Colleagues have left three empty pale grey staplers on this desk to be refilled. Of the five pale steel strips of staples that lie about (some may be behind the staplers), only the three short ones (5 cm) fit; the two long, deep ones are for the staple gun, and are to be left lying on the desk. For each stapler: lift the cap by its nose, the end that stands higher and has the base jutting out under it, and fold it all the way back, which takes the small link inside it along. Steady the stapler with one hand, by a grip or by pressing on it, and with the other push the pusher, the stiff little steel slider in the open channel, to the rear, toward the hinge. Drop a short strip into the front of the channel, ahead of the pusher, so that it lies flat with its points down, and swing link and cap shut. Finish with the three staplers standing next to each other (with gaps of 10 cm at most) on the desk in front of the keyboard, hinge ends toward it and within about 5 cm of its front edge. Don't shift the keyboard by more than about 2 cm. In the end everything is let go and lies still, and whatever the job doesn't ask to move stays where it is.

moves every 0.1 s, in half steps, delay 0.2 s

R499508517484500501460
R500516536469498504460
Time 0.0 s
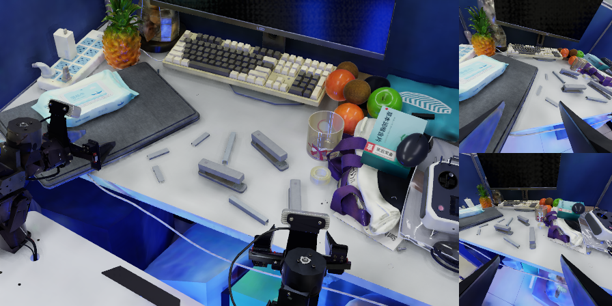C544 R528728434512519597599503487088 L429733502564526572577478440088

R506508546465500501475
R507502548468498499494
R504506547467498500500
R503512546463498502500
R502514544461498502500
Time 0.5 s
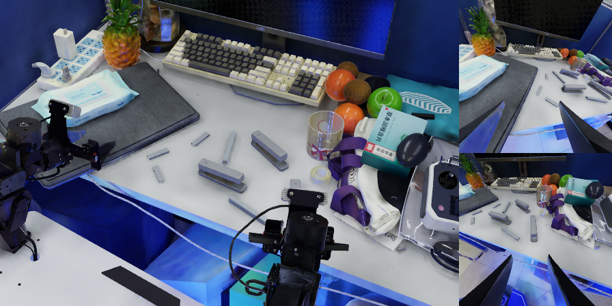C544 R528733444509549587599504488049 L429733502564526572577478440088

R501520542460498500500
R500520540460498500500
R501522538459498503500
R501522538459498503500
R500522536457498504500
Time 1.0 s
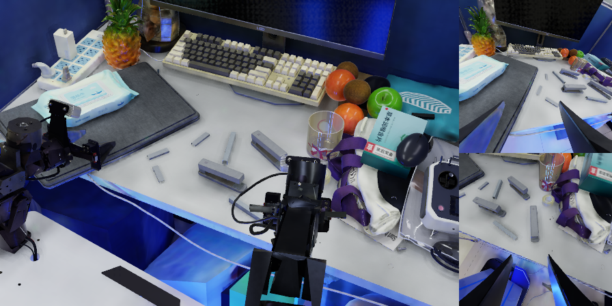C544 R528737455506574567599502489049 L429733502564526572577478440088

R501522535456498502500
R500522533456498502500
R498524530456498502500
R498522530454498503500
R499520524456498502500
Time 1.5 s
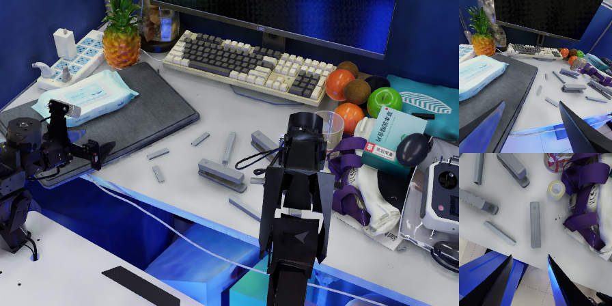C544 R528741466503592538600501491049 L429733502564526572577478440088

R499516517463498502500
R498514508469498501500
R500508500481498500500
R499506498484498501500
R499502503484500501500
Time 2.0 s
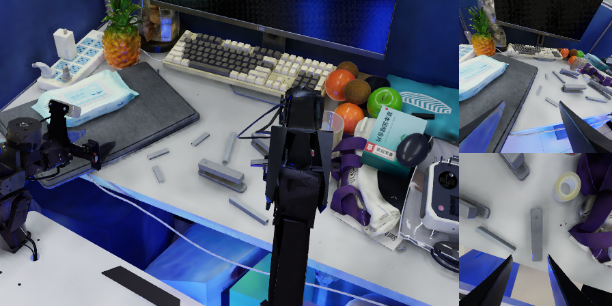C544 R528745473501599515600500492049 L429733502564526572577478440088

R499506506482500502500
R498506501481498500500
R498504501483498499500
R498504501484498501500
R501502497487500502500
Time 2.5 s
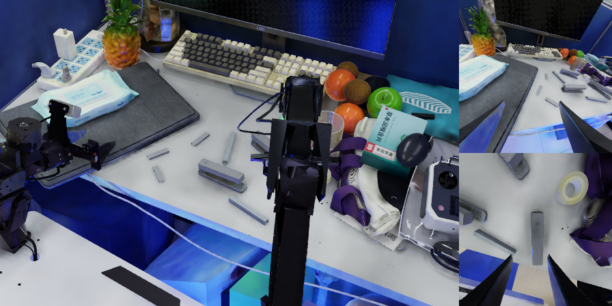C544 R528746476500600504600500493049 L429733502564526572577478440088

R499500491491500501500
R501498490
R500498493
R500498493
R500498493
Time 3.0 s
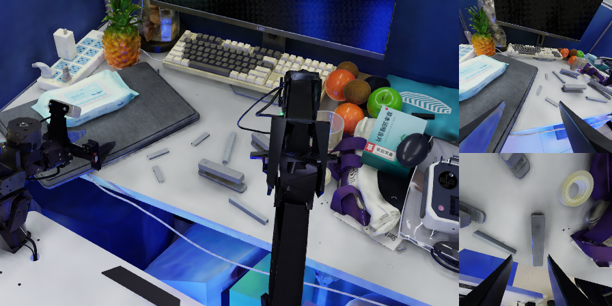C544 R528747477500600500600500493049 L429733502564526572577478440088

R501498494
hold
hold
hold
hold
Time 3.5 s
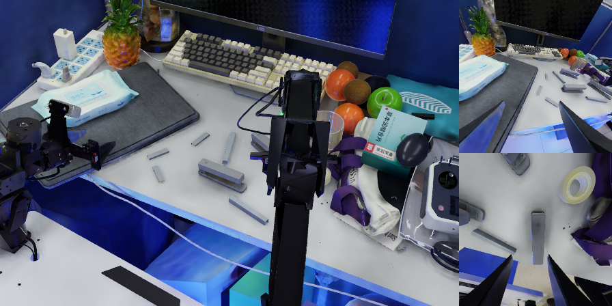C544 R528747476500600498600500493049 L429733502564526572577478440088

R512522500500500500495
R525546498500502500495
R522568500
R509576503
R499550506
R497528507
R496520505
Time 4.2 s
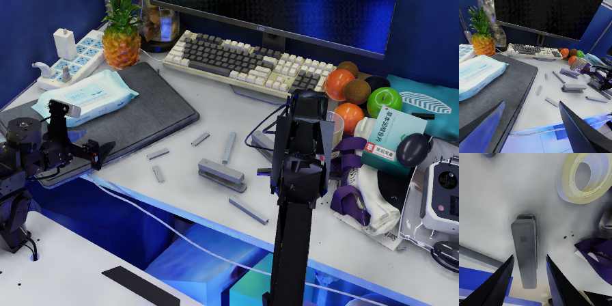C544 R531760475500600497600500491045 L429733502564526572577478440088

R497516502
R497510499
R498506501500498500472
R498506501500498500472
R497506499500498500485
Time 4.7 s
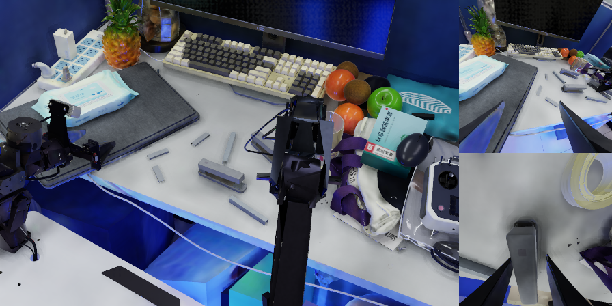C544 R531761476500600499600500491032 L429733502564526572577478440088

R499506498500498500491
R499506498500498500491
R500506500500498500491
R500482500
R500458500
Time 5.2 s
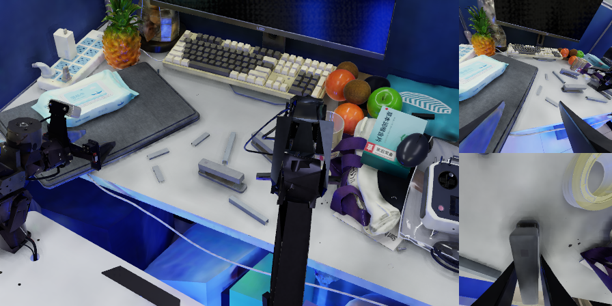C544 R531761476500600499600500492026 L429733502564526572577478440088

R499438498
R499428498
R499448498
R499474498
R499490498
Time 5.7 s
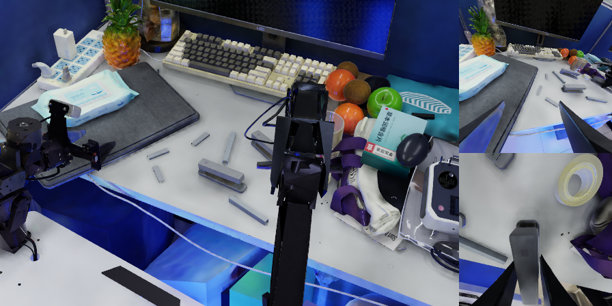C544 R531751476499600499600500492026 L429733502564526572577478440088

R498492501
R498492501
R498492501
R500492500
R501492502
R501494502
hold
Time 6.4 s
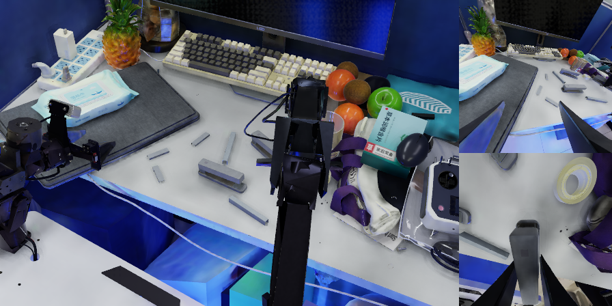C544 R531751476499600498600500492026 L429733502564526572577478440088

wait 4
R487490502500518500490
R472482501500534500490
R457480504500542500490
R453486504500546500490
R460494505500548500490
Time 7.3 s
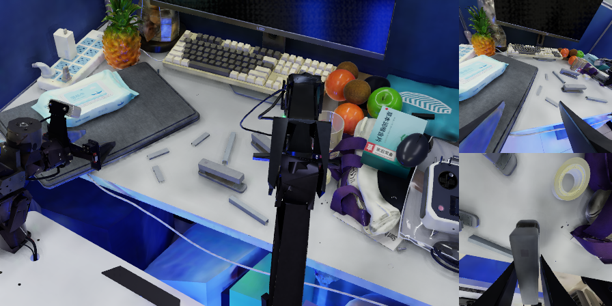C544 R527748476500600499598500478026 L429733502564526572577478440088

R468496502500548500490
R473498503500548500490
R472498504500548500490
R469500504500548500490
R466502503500548500490
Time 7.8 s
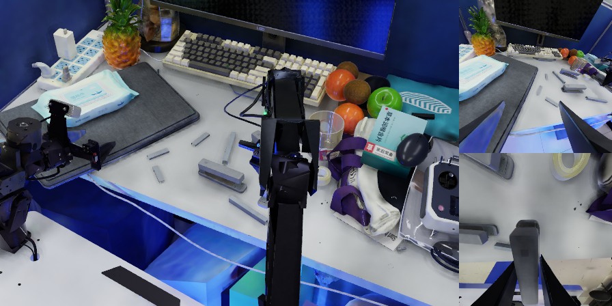C544 R518746477500600499584499445026 L429733502564526572577478440088

R466504503498548501490
R464504504498548501490
R464506504497548499490
R463508502497548499490
R465508501497548499490
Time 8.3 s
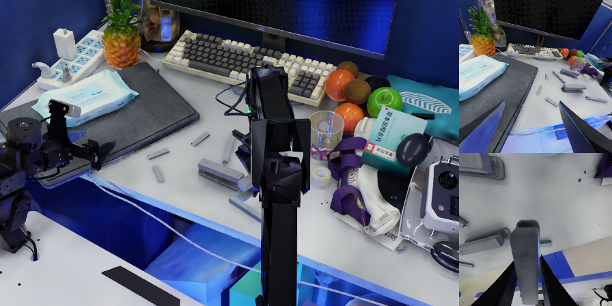C544 R510745478500600499559499420026 L429733502564526572577478440088

R468508502497548499490
R468508502497548499490
R466508503497548499490
R466508503499548498490
R466508503499548498490
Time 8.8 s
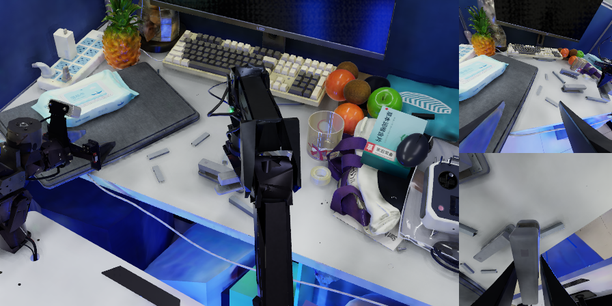C544 R502745479500600499528499404026 L429733502564526572577478440088

R466508503499548498490
R468508502497548499490
R469510501496548498490
R469510501496548498490
R472512501497546499490
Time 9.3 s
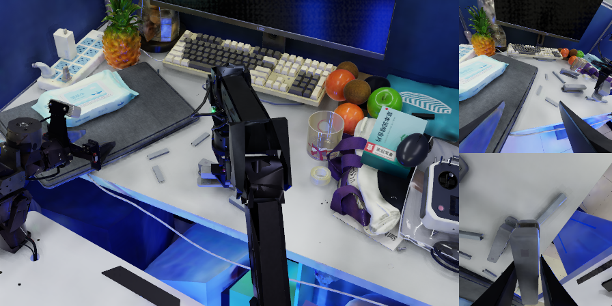C544 R494745480499600499492499400026 L429733502564526572577478440088

R474512500497546499490
R472516501499548498490
R469518501499548498490
R462540503499548498490
R457558507499548498490
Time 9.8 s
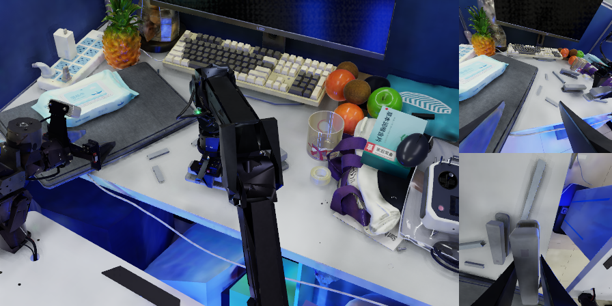C544 R486747480500600499459499409026 L429733502564526572577478440088

R466562506499538498490
R479556501499528498490
R494542502499518498490
R499534503499508498490
R500530500
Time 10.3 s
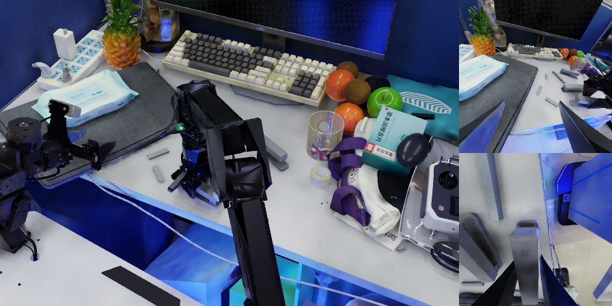C544 R480757481500600499437499422026 L429733502564526572577478440088

R502530499
R502522499
R502516499
R501512497499502498514
R501510497499502498514
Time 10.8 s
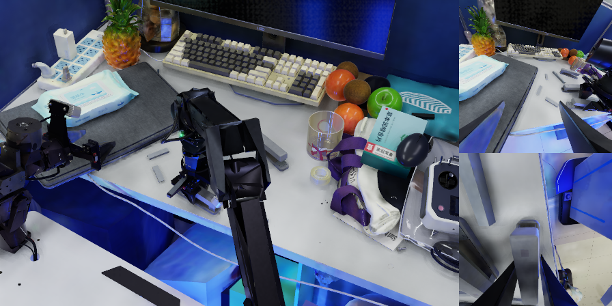C544 R480760482500600499436499423026 L429733502564526572577478440088

R502510496497502499510
R502510496
R502508496
R501508497
R501506497
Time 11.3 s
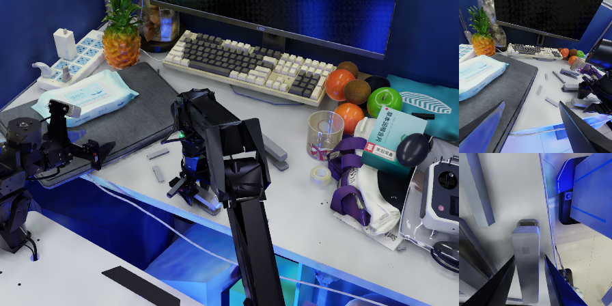C544 R480761482500600499436499423039 L429733502564526572577478440088

R502504499
R501504497
R502484499
R502462499
R500442500 L507502503498516504460
R500434500 L513506506495532510460
R499428498 L523498502499546510460
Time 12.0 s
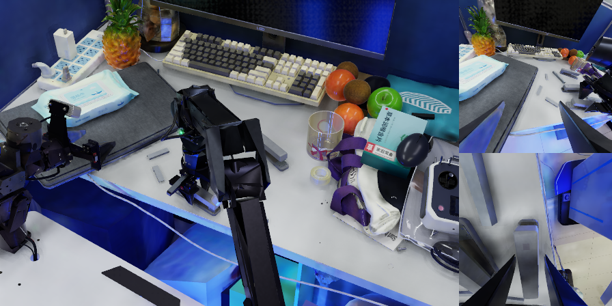C544 R480757482500600497436498424039 L428734503564529571577478440074

R499424498 L527488501504550509460
R499448498502456499500 L527490501504550509460
R499474496502414499500 L525492503507550510474
R499490498502388499500 L523496502507548510493
R498490501503380501500 L520496501508548512500
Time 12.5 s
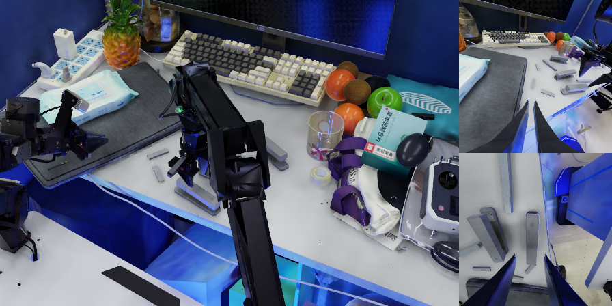C544 R480746482500600497454497411039 L432736504581539544555480419000

R498490501503378501500 L519500500506548513500
R498490501503378501500 L518504498503548512500
R499490503503378501500 L517506496503548512500
R498492504503380501500 L516506495504546509500
R498492504503380501500 L516504492504546509500
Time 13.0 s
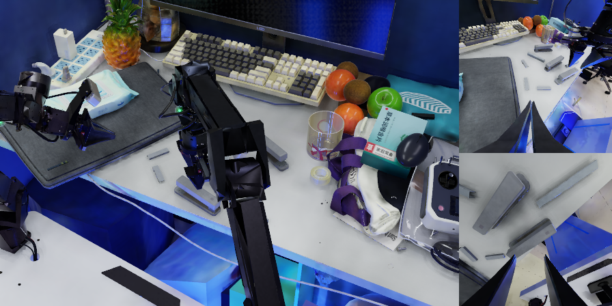C544 R480746481501600497543497410039 L436737507586549516525487404000

R498494501501378502500 L516504492504548509500
R498494501503378501500 L516502492504548509500
R497494502503378501500 L515504493504546509500
R498494504503378501500 L513506494507544510500
R496492505503378501500 L510506493507544510500
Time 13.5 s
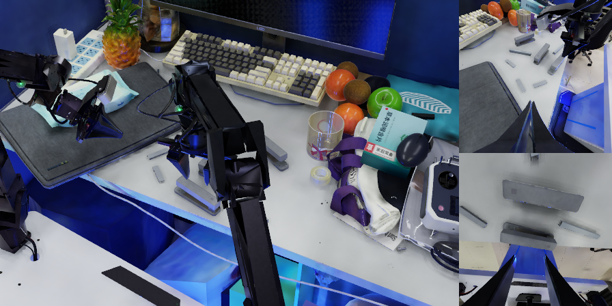C544 R480746480501600497598499481039 L440739509581557488491492401000

R496492505503378501500 L510506493507544510500
R495492503501378502500 L510506493505544508500
R490496507511414510500 L510504493505542508500
R485498510517450515500 L507502493503536508500
R479492519521474522500 L505500492502530506500
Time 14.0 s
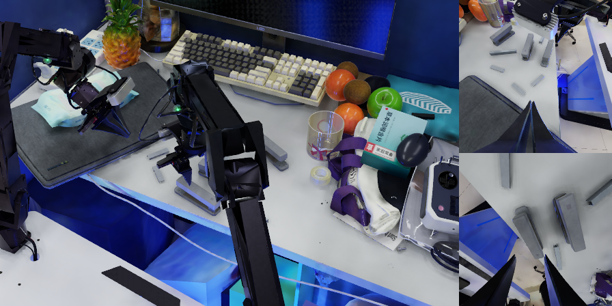C544 R480747480501600498578501562039 L443741511568566467458498409000

R476488522524480522500 L503500491501526504500
R476490518523482521500 L505500492502526503500
R474490519523482521500 L505500492502528503500
R479486519518486517500 L503498491499520503500
R486484516512492511500 L500496488497510502500
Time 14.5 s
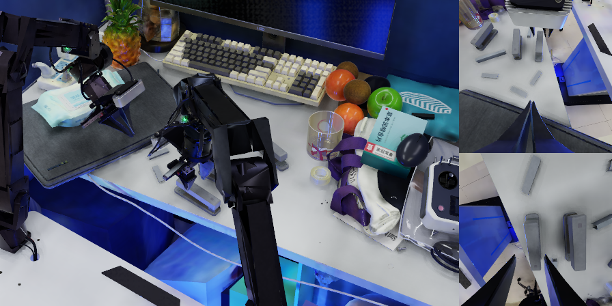C544 R477749481487599509567502574039 L444742513556571457439501421000

R490484511509496506500 L498494489
R493484507506498506500 L498494489
R493484507506498506500 L500494488
R492484505505498504500 L500494488
R493488504 L500496493
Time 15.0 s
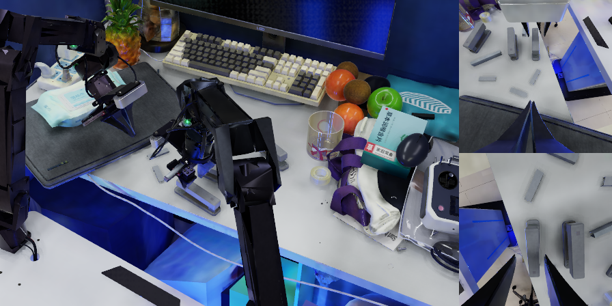C544 R476748483483598512565502576039 L444742512553572455436500423000

R497494502 L499496496
R497496502 L501496497
R497496502
hold
hold
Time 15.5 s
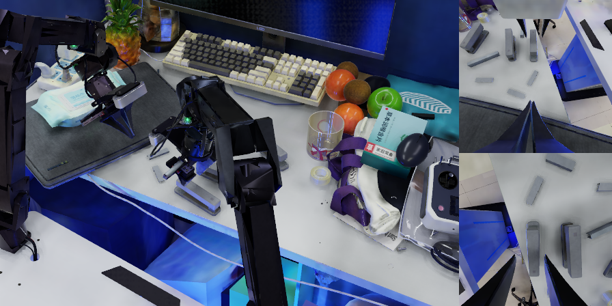C544 R476747483482597513565501576039 L444742511553571454435499424000

hold
hold
R490522514495500492495
R479542526487498484495
R484556515486498485500
R499552498488502489500
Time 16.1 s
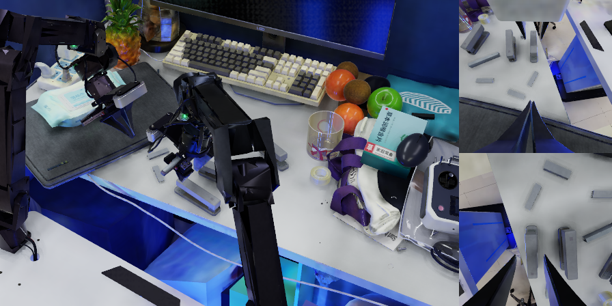C544 R473749488485598513563500577035 L444742511553571454436499424000

R507538500496504493500
R508536502
R506528501
R506518498
R506510498498502497480
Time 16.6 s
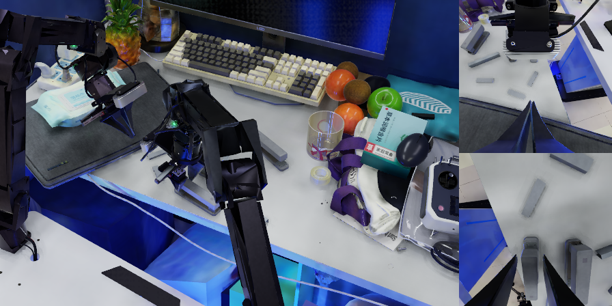C544 R472757488488599509563501577035 L444742511553571454436499424000

R506510498498502497480
R506510498498502497489
R506510498498502497493
R506508498498500497493
R505508497498500497493
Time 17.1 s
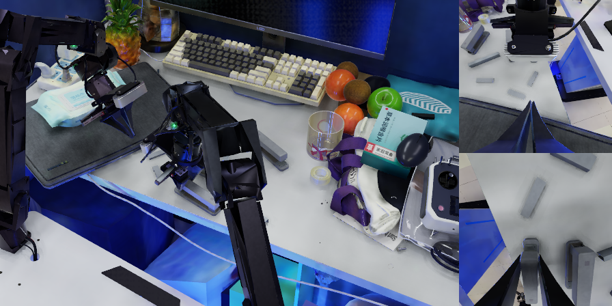C544 R472757488488599509564501577022 L444742511553571454436499424000

R503496498508500509490
R504482499519500521490
R502470499523500532490
R497460502527498537490
R494456506529498538490
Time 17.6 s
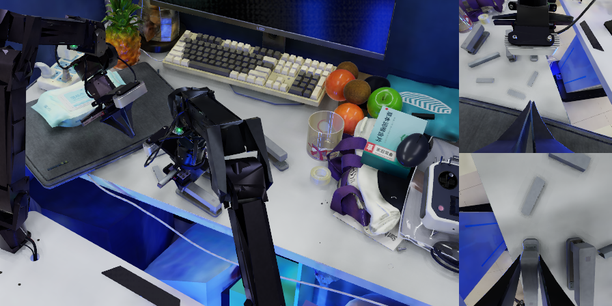C544 R473756486480597516565501576022 L444742511553571454436499424000

R494456506531498537490
R497456502531496537490
R497456502532496539490
R499458498532496539490 L521506484501500502500
R501458497531496537490 L541512468502498503500
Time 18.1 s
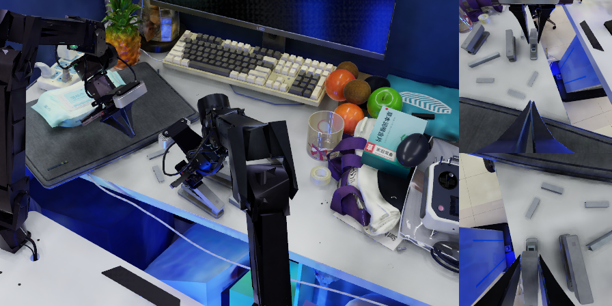C544 R475748485455582536565502576022 L444742511553571454436499424000

R502462496529496534490 L558516460505498504500
R502466496527498530490 L560516461505498504500
R501470497524498525490 L553516468503496505500
R498478501514498515490 L551516469503496505500
R497484502507498507490 L548516471503496505500
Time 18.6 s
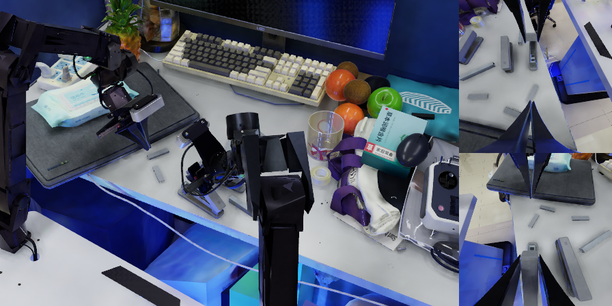C544 R477743484439560551565502576022 L456744501551573455435499424000

R495486503505498504490 L541516476505496504500
R495486503505496504490 L531514482506496506500
R495486503505496504490 L519510492505498504500
R494486502505496504490 L516510495
R494486502505496504490 L516510495
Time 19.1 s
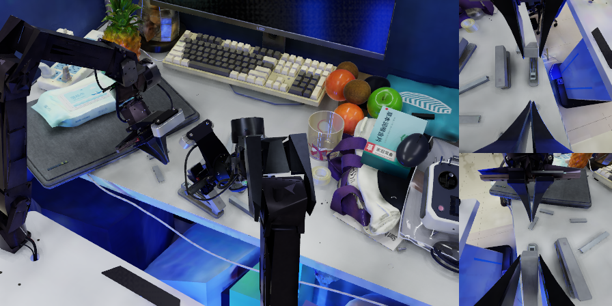C544 R477743484438559551565502576022 L464746495550575456435498424000

R495488503 L516510492505498504500
R497490502 L515512493505498504500
R498494501 L512510497505498504500
R498494501 L513508498
R498494501 L512508497
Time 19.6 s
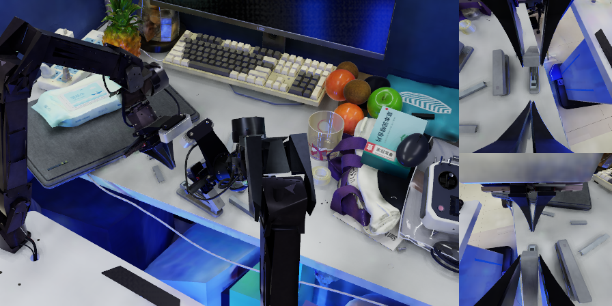C544 R476742484436557551564503577022 L468748492549575457436498423000

L511508498
L506508501
L503506505
L502506506
L502506506
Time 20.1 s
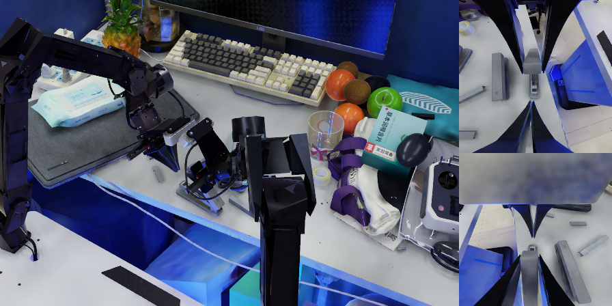C544 R476741484436557551564502577022 L469748491549576457436498423000

L502506503
L501504502
hold
hold
hold
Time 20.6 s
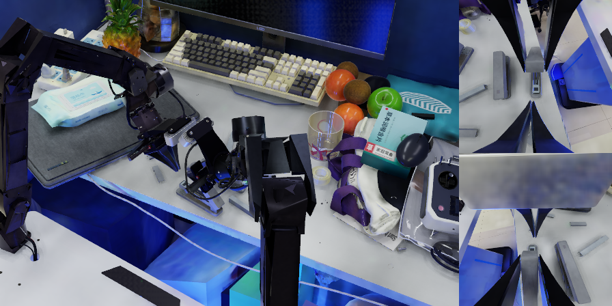C544 R476741484436557551564502577022 L469749492549577459436499423000

L515514479
L528528458500502500500
L523524469
L512514492
R502502499500502500507 L503510505
L501512502
R524492482499502498500 L501508502
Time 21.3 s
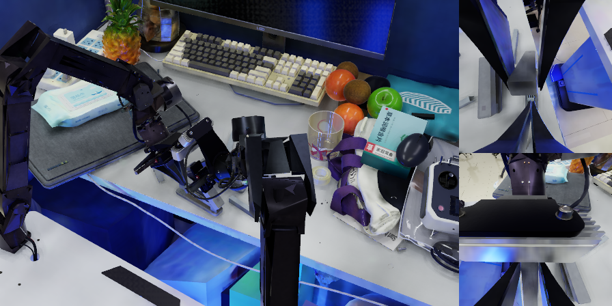C544 R476741484436557552564502577022 L473753486548577458435499424000

R543482463 L498506501
R550484456496502498500 L497504502
R548494457493502497500 L497504502
R548506457492502495500 L497504502
R550514456491502494500 L495504503
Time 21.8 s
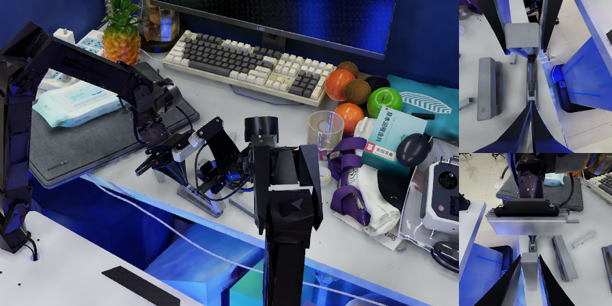C544 R483735478436556553564500577022 L474754486549576458435499424000

R550526456491502494500 L495506503
R550534456488502493500 L495506503
R550546456488502493500 L495504503
R550554456487502492500 L495504503
R545564456486504490500 L497504502
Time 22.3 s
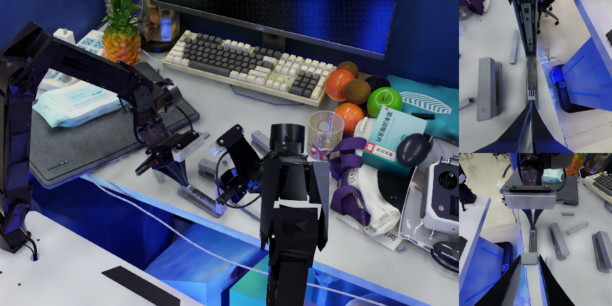C544 R493735470436555553563500578022 L474754486549576457435499424000

R544574457483504489500 L497504502
R543582460482506488500 L499504503
R540590462482506488500 L499502503
R531594468482506488500
R525586472486504490500
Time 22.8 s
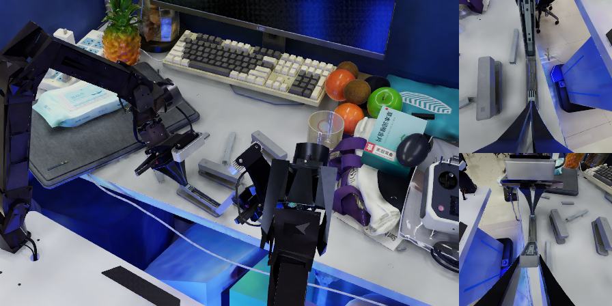C544 R501743464437557552563500577022 L473754486549576458436499423000

R516578480490502492500
R510574486491502494500
R506550491492502495490 L513502487
R505526492493502497490 L525504476
R503518491493502497490 L534504468
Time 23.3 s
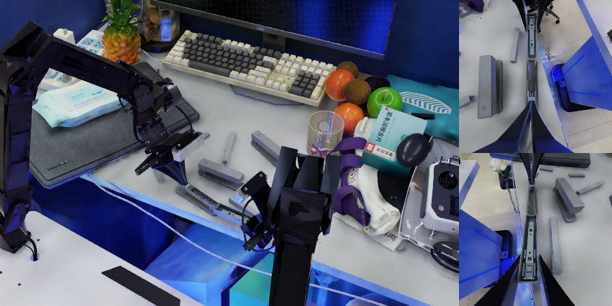C544 R504758461440563550564500577022 L474754486549577458436499423000

R503516491493502497490 L534504468
R503516491493502497490 L534504468
R503518491493502497490 L534504468
R505516492493502497490 L534504468
R505514492493502497490 L534504468
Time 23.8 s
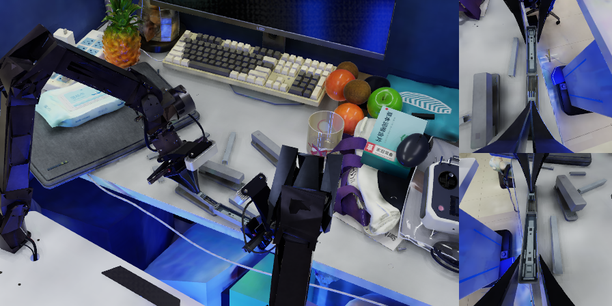C544 R504758461440563550564500577022 L482755479549577458436500424000

R502510492494502499490 L522504479
R502508492 L510502489
R501494494487502487490 L508498487
R501482494476502475490 L510494486
R500474493469500467490 L510490486
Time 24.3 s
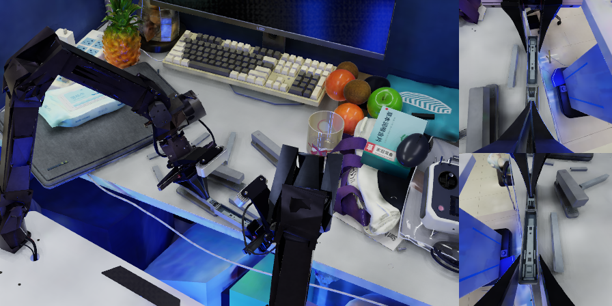C544 R505759461443566548564500577022 L485755477549577459437499423000

R499472496469500467490 L511486483
R499482496481500481514 L500468493500508500500
R498492494491502494512 L491452501501512502500
R506482491507500510508 L473456517505520504500
R513464491519500521500 L460470533510526508500
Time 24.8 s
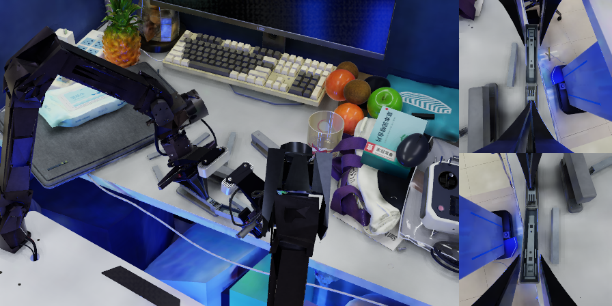C544 R506756459460586532565501576033 L484753477543581461435498424000

R522460486528498532500 L449484538514532510500
R524462482534496538500 L446490538515536512500
R510470493526494526500 L470488520508524505500
R502480503525492520500 L471486521508524505526
R504492502525494520500 L465486530510526505526
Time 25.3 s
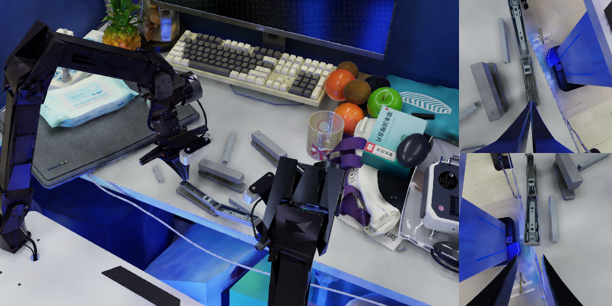C544 R513753452448575542567504574033 L472751488525590465422497437000

R504494502520496516500 L473488525509522503518
R497484509517496511500 L477492520510522501500
R493478514514496507500 L480492518510524501500
R490480511512496507500 L481492519510520501500
R492482510510496508467 L488496515506514498500
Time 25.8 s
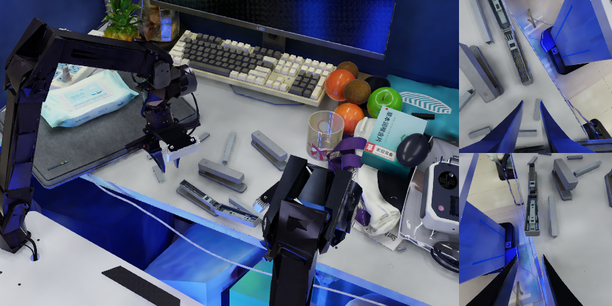C544 R514755451444569546566503575033 L463751495512595472413497452026

R493480512510496508467 L494500509502510496500
R495484510508498505481 L496502505501508494500
R497490507507498503500 L499500503500506493500
R499496503 L504498502500506493500
L505496504500504493500
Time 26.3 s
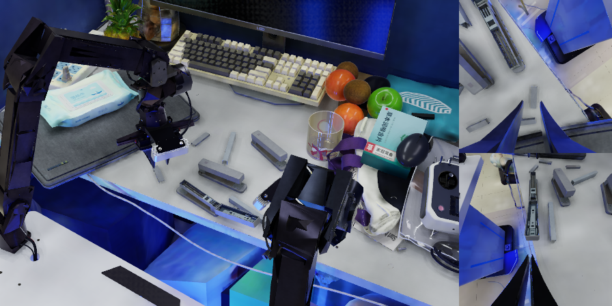C544 R514753452441565548565502576000 L458753499506597477409496459026

L504498502497504492500
L504498502497504492500
L508496497497504492500
L513494494497502492500
L515492493497500492500
